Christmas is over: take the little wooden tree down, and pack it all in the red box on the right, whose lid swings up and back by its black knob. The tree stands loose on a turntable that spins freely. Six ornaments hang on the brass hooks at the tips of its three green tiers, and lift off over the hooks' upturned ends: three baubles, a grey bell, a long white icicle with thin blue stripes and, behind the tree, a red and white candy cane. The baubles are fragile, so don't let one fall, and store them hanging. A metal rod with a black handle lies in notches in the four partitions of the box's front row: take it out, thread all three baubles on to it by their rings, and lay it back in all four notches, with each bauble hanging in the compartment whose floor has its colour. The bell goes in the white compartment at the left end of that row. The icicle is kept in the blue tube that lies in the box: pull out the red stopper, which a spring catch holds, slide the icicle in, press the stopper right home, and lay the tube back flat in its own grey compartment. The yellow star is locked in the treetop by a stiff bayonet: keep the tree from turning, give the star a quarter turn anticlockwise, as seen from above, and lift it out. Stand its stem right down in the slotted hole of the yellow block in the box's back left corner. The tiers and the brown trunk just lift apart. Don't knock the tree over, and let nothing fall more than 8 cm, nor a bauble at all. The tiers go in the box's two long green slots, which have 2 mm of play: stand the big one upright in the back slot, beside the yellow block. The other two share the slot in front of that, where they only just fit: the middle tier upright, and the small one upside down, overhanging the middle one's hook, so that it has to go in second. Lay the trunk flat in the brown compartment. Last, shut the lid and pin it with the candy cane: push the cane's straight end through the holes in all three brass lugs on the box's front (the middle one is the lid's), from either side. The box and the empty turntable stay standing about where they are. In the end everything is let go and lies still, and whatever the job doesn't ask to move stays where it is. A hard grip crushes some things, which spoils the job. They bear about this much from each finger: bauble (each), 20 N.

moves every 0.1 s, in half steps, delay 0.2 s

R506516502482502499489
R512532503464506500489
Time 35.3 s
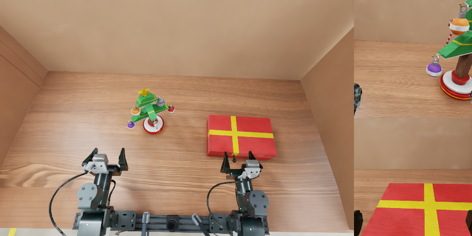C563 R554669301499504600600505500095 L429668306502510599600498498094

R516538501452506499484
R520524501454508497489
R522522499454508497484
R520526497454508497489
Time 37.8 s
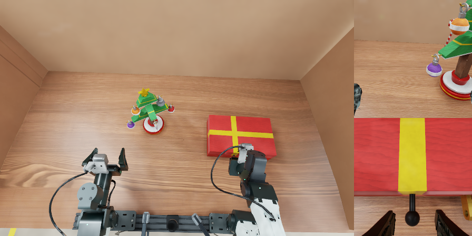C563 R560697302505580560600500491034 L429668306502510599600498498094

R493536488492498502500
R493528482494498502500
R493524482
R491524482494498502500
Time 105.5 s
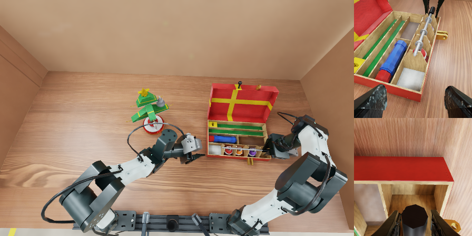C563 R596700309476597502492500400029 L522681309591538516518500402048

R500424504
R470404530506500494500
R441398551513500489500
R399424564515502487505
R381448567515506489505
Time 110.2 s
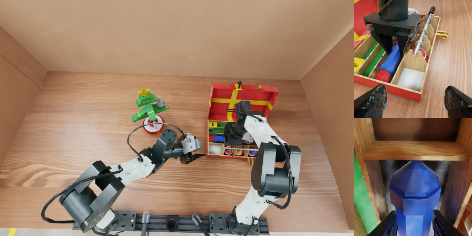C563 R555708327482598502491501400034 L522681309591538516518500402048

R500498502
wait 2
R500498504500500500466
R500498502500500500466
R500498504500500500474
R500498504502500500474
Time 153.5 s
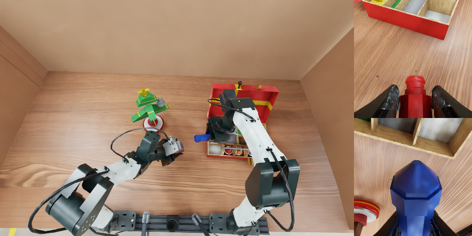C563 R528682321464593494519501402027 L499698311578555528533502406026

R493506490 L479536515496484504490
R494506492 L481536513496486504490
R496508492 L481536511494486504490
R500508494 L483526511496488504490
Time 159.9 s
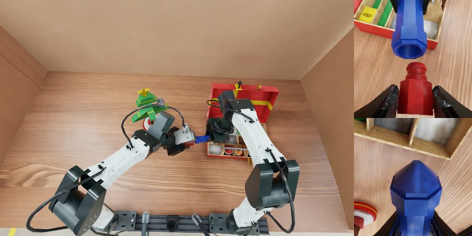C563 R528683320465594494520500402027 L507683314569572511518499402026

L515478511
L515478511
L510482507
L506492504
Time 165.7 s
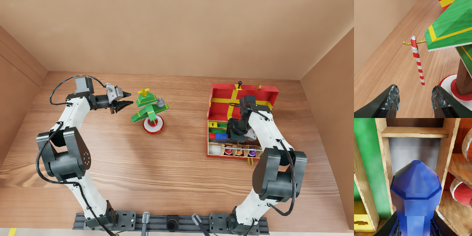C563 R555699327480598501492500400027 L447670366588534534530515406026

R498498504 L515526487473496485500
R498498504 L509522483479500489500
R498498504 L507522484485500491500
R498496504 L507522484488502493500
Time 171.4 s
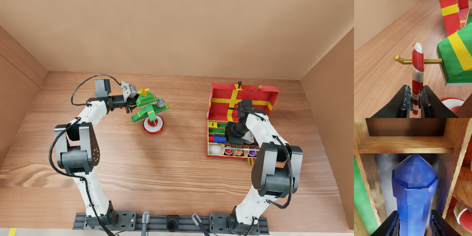C563 R555704325480598497492495400030 L459676369590531530532498405005

R446408545552444493500 L498484500
R436420542556430493500 L492484508
R432432530554426493500 L489482519
R429442522550422491500 L484480531
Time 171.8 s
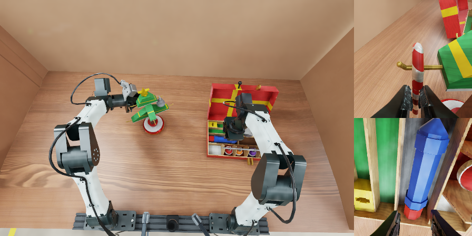C563 R548692330481598511513514402030 L459675369590532530532498405005

R427444520550422491500 L480488537
R425440522552420491500 L461492526500496506496
R423438520552420493500 L445490515499494510496
R423436518552418493505 L420484470501490524496
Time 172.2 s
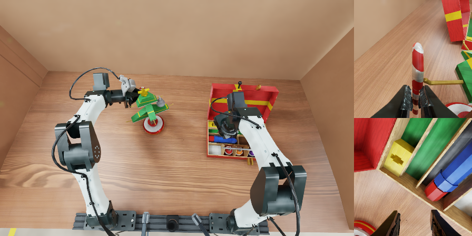C563 R539687335479594527548534419030 L457673374590532529532496405005

R419436516552418493505 L404482433504486536496
R417436515552416493500 L394476402506484546496
R415434515554416495500 L394454390513484551496
R415434515554416495500 L407452379513484557496
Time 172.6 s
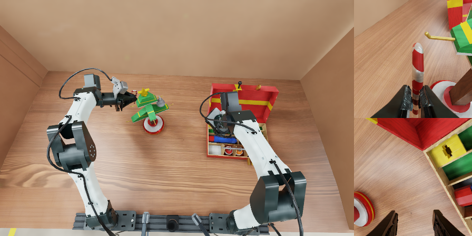C563 R529681340471587539575546453034 L444674364584544530539489408005

R414432511554416495500 L421468370505484560496
R412430511554414495500 L458488356497482562496
R411426513556414495500 L486498353493480562496
R407422521560414497500 L524508354489478559496
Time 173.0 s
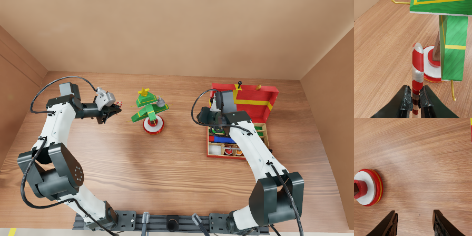C563 R519676343458579544587548496034 L432667344568563538547503412005

R405422525560412497500 L551514367489476555496
R405432521556412497505 L572534382487474551496
R405434519556412497505 L572550394487466549496
R405432515556412497500 L569570410487460549496
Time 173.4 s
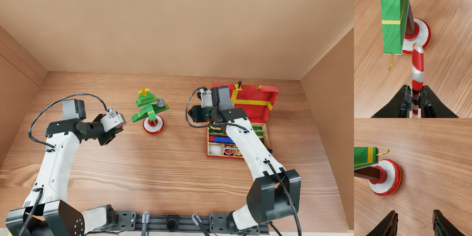C563 R508669347444571543582540541037 L443666321547580538547514413005

R405430513558412499500 L564582424487454551496
R407430513560412499500 L559596443491448553496
R408430511560414501500 L554602459497446552496
R416436509554422503500 L550610469499446550496
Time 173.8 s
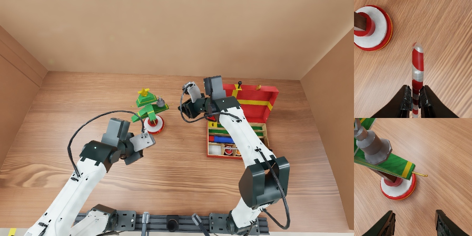C563 R497663351432565533560524577039 L463678305524592532545518413005

R424440504550430503500 L551610473503448550496
R444450497536450506500 L555596481508452546496
R460458494527468509500 L566578492514456539496
R471466492517480509500 L546554505519464525496
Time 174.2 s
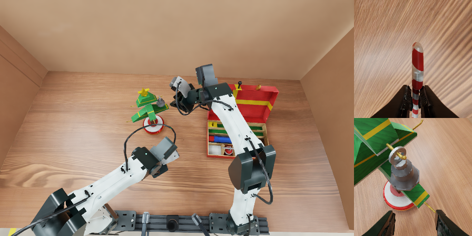C563 R488658354425562522532506594039 L477699296492597523550524417005

R475470491511486509500 L525544511521472515496
R475470491509488510500 L505530516518480507496
R476472493507490510500 L501526520518486503496
R480476493504492508500 L499514518516492501496
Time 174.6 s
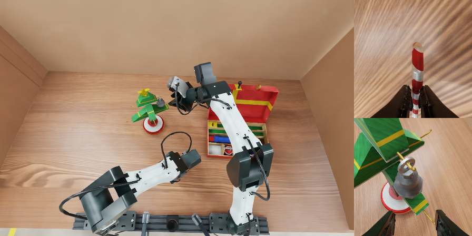C563 R487657354423561521527501596039 L483709294477595523556532423005

R486484495502494506500 L495502512514494501496
R494494498 L491498511512496503496
L490498509512496503496
L490498509512496503496
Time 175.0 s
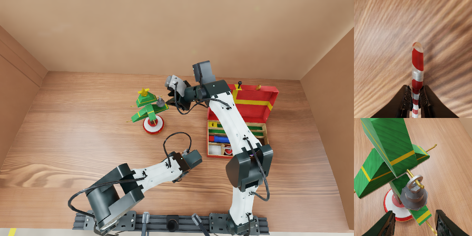C563 R485654353420557519524500597039 L485712295478595524558533425005

L490498509512496503496
L486498507508498504496
L486500503504498504496
L490498501
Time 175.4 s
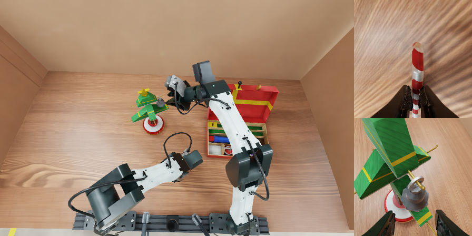C563 R485654353420557519523500597039 L484711296477593528558536427005

L496496500
hold
hold
hold
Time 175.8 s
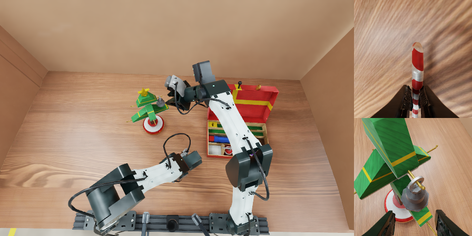C563 R485654353420557519523500597039 L483712296476593528558537428005

hold
R476518507
R453534515
R447546511 L502496500
R454546506492502496500 L502496500
R480528505492504496500 L502496500
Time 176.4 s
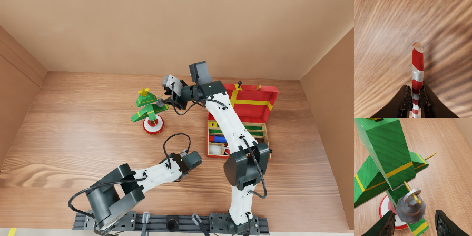C563 R478657355419556519521497598039 L483712296476593528558537428005

R496512504496506498500
R502500506498506498500
R504498502
R504498500
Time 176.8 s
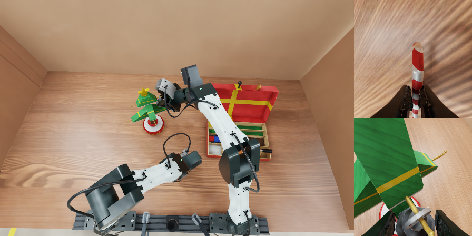C563 R475661355420557518521498598039 L483711296476593529558537428005

R504498500
R504498500
R502496500
R502494500
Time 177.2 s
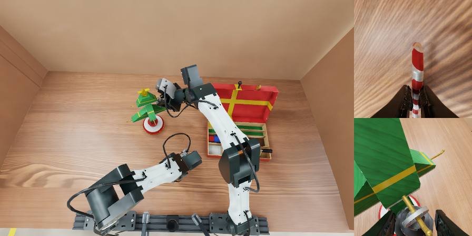C563 R476661355420558519522500597039 L483711296476593529558537428005

R500494500
R500494500
R500494500
R500496498
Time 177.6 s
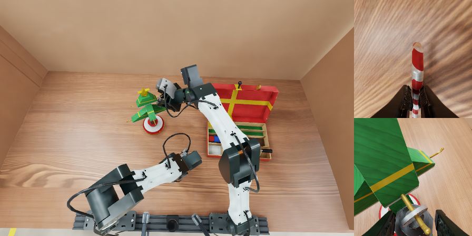C563 R476661356421558519523500597039 L483711296476593528559537428005

R500496498
R500496498
R502494496
R500494496500500502476 L502500500502500500514
R500496496500500502476 L502500500502500500511
R502496496500500502488 L500500502500500500507
R500496496502500502492
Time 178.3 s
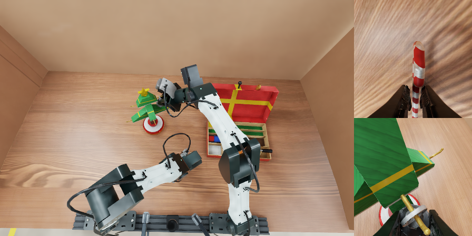C563 R476661356421558519523500597023 L483711296476593528558537428016

R502496496500500502492
R502498494500500500492
R508486496 L506450496502502496500
R512480501 L511398489501506490500
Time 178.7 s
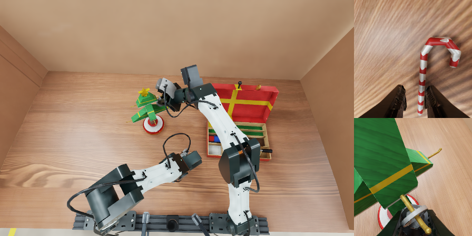C563 R476661356421558519524500597023 L483711296476593528558537428015

R510480501 L513356511507510474500
R508476508 L518342537512514457500
R517476513506500502490 L501346546510520455500
R525472519506500502490 L487352549508522460500
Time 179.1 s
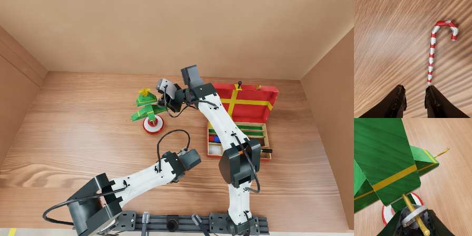C563 R476662354421559518524502597023 L483692296487594532559533427015

R535470524508500504490 L487358551506526462500
R546474532508500504490 L487360553506530460500
R558484535506500502490 L483364561506532458506
R562486537508498504490 L482366565506534458506
